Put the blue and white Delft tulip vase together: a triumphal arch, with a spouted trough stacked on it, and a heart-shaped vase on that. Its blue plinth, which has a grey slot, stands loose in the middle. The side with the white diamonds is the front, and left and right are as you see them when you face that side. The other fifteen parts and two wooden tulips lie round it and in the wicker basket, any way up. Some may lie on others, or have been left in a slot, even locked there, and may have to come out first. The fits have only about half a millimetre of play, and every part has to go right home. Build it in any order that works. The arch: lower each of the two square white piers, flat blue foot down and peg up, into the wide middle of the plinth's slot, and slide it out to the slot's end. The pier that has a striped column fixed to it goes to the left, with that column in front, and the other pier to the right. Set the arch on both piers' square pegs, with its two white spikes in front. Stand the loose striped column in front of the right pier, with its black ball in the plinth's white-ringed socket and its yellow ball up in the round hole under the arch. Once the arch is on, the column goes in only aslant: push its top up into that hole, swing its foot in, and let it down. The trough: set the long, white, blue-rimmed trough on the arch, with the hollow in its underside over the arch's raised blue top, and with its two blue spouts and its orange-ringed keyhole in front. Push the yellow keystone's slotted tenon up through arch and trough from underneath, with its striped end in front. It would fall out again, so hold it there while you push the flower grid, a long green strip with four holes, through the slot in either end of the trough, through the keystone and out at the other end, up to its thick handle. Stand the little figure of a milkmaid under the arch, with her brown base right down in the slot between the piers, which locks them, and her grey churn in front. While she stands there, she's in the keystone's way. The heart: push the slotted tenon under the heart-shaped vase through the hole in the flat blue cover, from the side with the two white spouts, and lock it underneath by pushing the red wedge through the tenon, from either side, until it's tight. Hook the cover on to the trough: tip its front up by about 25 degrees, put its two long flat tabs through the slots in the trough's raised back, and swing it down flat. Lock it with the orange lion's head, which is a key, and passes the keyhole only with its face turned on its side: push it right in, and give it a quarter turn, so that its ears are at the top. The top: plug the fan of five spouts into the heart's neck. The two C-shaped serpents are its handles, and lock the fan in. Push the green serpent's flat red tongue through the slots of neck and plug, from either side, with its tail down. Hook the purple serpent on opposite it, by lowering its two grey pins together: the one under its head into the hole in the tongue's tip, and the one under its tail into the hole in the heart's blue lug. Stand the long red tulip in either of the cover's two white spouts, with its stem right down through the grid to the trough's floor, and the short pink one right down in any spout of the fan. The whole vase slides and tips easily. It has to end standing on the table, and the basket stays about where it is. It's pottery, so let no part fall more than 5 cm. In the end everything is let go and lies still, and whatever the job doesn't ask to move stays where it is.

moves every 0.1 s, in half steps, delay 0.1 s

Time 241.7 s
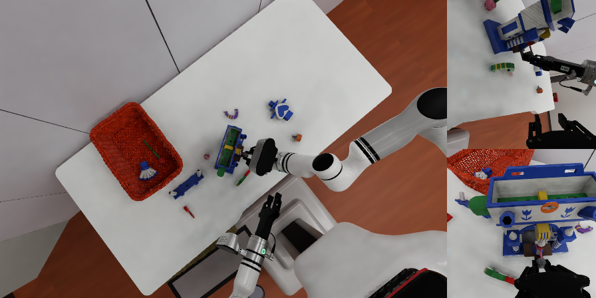C585 R519695259453587515531500595016e597600274 L542684226540540583535410527039e524631110

R500502498
R500502498
hold
R501502496500500498490
R501504496499500496490
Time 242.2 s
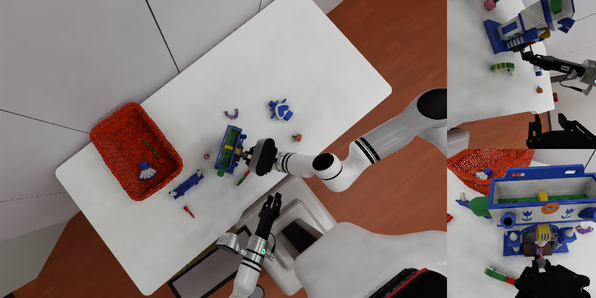C585 R519696259453587515531500595016e597600274 L542684226540540583535410527039e524631110

R499502496
hold
R492500499
R486500501
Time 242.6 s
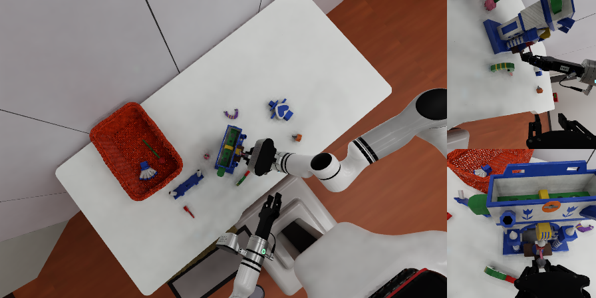C585 R519696259454588515531500595016e596600273 L542684226540540583535410527039e524631110

R477500502
R475498504
R471498503
R470498507
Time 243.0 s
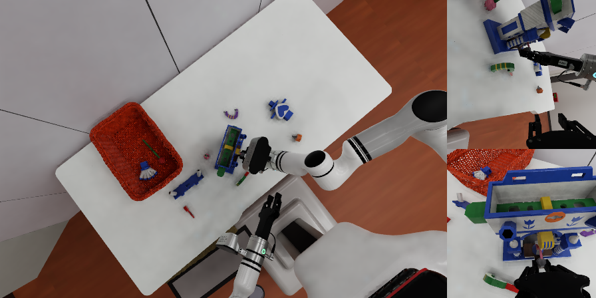C585 R515696260455588515531500595016e594600273 L542684226540540583535410527039e524631110

R481500503
R486500501
R483500503
R487498502
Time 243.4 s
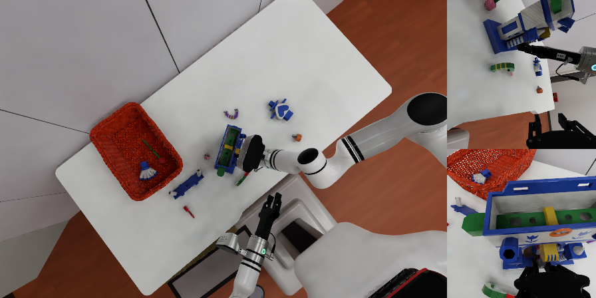C585 R511696261454588515531500595016e591599271 L542684226540540583535410527039e524631110

R494500499
hold
R498506498
R498510498
